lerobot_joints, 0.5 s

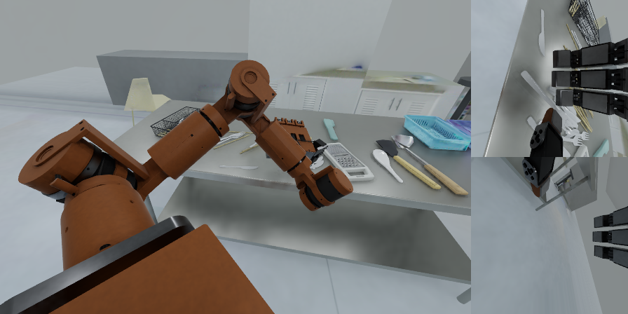R joints 109 -81 -140 -45 -98 95 148, 501 -437 -225, 58 13 -80, -15 99 5, 114, tips -129 -30 147, -227 -163 111, -204 -195 108, -176 -221 95. L joints -27 92 -139 89 -46 -123 63, 627 436 51, 4 8 -100, -18 98 7, 14, tips -133 69 119, -117 89 115, -87 108 113, -63 132 104. Torso joints 385. Base. Head 53 35. Camera 57 44 513, 50 65 -57, 80 -60 0
{"right_j1.pos": 108.9, "right_j2.pos": -80.5, "right_j3.pos": -140.4, "right_j4.pos": -45.4, "right_j5.pos": -98.3, "right_j6.pos": 94.6, "right_j7.pos": 147.9, "right_grip.pos": 100, "right_thumb_x.pos": -129.3, "right_thumb_y.pos": -29.6, "right_thumb_z.pos": 147.3, "right_index_x.pos": -227.2, "right_index_y.pos": -162.8, "right_index_z.pos": 110.7, "right_middle_x.pos": -203.6, "right_middle_y.pos": -194.8, "right_middle_z.pos": 108.2, "right_ring_x.pos": -176.4, "right_ring_y.pos": -221.2, "right_ring_z.pos": 95.1, "left_j1.pos": -27.2, "left_j2.pos": 92.2, "left_j3.pos": -139.2, "left_j4.pos": 89.0, "left_j5.pos": -46.2, "left_j6.pos": -122.9, "left_j7.pos": 63.2, "left_grip.pos": 11, "left_thumb_x.pos": -133.1, "left_thumb_y.pos": 69.5, "left_thumb_z.pos": 119.1, "left_index_x.pos": -117.3, "left_index_y.pos": 89.0, "left_index_z.pos": 115.0, "left_middle_x.pos": -87.1, "left_middle_y.pos": 108.0, "left_middle_z.pos": 112.8, "left_ring_x.pos": -63.1, "left_ring_y.pos": 131.7, "left_ring_z.pos": 104.2, "t1.pos": 385.0, "forward.pos": 0.0, "left.pos": 0.0, "turn_left.pos": 0.0, "pan.pos": 52.9, "tilt.pos": 34.6}

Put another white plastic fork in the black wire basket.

{"right_j1.pos": 108.9, "right_j2.pos": -80.5, "right_j3.pos": -140.4, "right_j4.pos": -45.4, "right_j5.pos": -98.3, "right_j6.pos": 94.6, "right_j7.pos": 147.9, "right_grip.pos": 100, "right_thumb_x.pos": -129.0, "right_thumb_y.pos": -29.9, "right_thumb_z.pos": 147.3, "right_index_x.pos": -226.6, "right_index_y.pos": -162.5, "right_index_z.pos": 111.2, "right_middle_x.pos": -203.0, "right_middle_y.pos": -194.4, "right_middle_z.pos": 108.8, "right_ring_x.pos": -176.2, "right_ring_y.pos": -221.0, "right_ring_z.pos": 95.3, "left_j1.pos": -28.3, "left_j2.pos": 86.6, "left_j3.pos": -137.7, "left_j4.pos": 83.9, "left_j5.pos": -46.2, "left_j6.pos": -115.7, "left_j7.pos": 70.9, "left_grip.pos": 11, "left_thumb_x.pos": -133.1, "left_thumb_y.pos": 69.5, "left_thumb_z.pos": 119.1, "left_index_x.pos": -117.8, "left_index_y.pos": 89.4, "left_index_z.pos": 114.7, "left_middle_x.pos": -87.3, "left_middle_y.pos": 108.3, "left_middle_z.pos": 113.0, "left_ring_x.pos": -63.3, "left_ring_y.pos": 131.9, "left_ring_z.pos": 104.3, "t1.pos": 385.0, "forward.pos": 0.0, "left.pos": 0.0, "turn_left.pos": 0.0, "pan.pos": 52.8, "tilt.pos": 34.7}
